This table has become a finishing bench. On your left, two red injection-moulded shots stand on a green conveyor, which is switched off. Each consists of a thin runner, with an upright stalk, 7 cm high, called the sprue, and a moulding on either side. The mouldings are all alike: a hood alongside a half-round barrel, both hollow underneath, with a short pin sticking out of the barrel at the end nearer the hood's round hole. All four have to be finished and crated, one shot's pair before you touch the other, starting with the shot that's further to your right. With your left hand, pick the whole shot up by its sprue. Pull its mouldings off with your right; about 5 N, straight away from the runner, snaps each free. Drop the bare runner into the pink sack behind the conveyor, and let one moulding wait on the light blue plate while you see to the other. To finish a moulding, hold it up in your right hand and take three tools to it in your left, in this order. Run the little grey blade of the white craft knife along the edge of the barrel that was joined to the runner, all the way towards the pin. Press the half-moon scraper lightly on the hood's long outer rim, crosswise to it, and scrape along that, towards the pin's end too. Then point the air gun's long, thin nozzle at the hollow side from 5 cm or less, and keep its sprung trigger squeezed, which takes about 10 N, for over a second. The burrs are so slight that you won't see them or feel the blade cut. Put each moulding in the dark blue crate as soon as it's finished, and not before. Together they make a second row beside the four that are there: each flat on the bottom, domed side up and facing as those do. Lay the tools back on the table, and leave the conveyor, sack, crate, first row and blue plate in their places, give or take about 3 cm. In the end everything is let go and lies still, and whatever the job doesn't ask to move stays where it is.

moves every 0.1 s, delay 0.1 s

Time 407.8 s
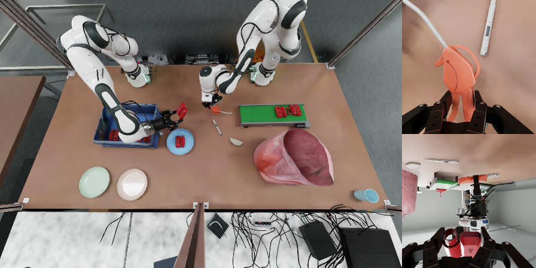C570 R465706356586513549450504587066e364618404 L515746393515599494412511455042e588604439

L507467477496557491490
L508468476495557492490
L509468476494557492490
L510469476493558493490
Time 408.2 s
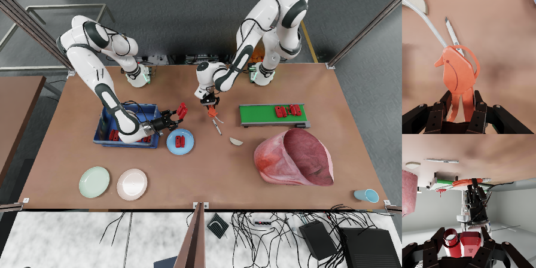C570 R465706356586513549450504587066e364618404 L515742387516597482402517503042e589604439

L510470477492558495490
L511471478492558497490
L512472479491558498490
L512472478490558499490
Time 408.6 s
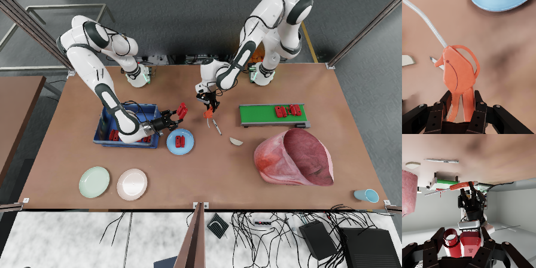C570 R465706356586513549450504587066e364618404 L514737379503594466426525562042e593601441

L512472477490557500490
L511472477490557502490
L510472477490557503490
L508473479491552504490
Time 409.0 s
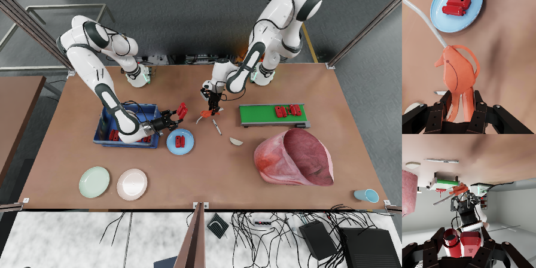C570 R465706356586513549450504587066e364618404 L514734373478591464473530591042e600599440

L507476484492538503490
L504479488493531503490
L500480491494526503490
L494480491494524503490
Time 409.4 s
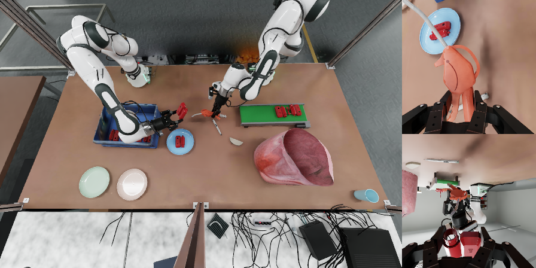C570 R465706356586513549450504587066e364618404 L515730369463588470507535594042e605599436

L496483490495517503490
L493483485496517503490
L489484486497513503490
L484483485498509503490
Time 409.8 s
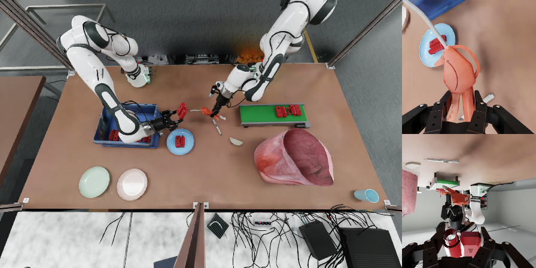C570 R465706356586513549450504587066e364618404 L514727367457586473521538590042e610599433

L486486485499505502490
L488489487
L492492490
L496494492
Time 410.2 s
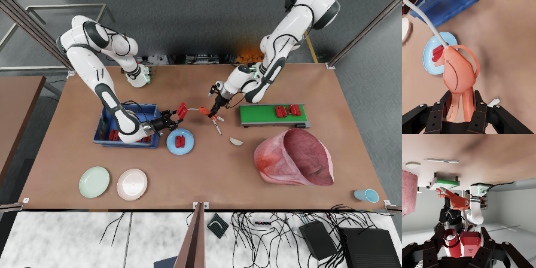C570 R465706356586513549450504587066e364618404 L510724365453585475524539589042e613600429

L499495492
L500496492
L500496492
L500496492
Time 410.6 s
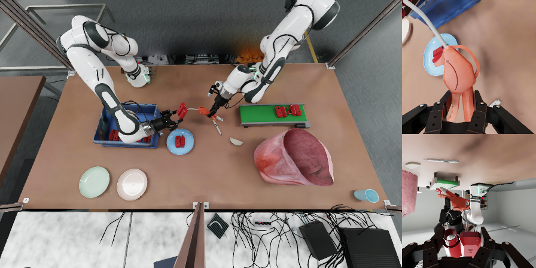C570 R465706356586513549450504587066e364618404 L509723365453585475524539589042e613600429

L500496493
L500498495
L500499498
hold
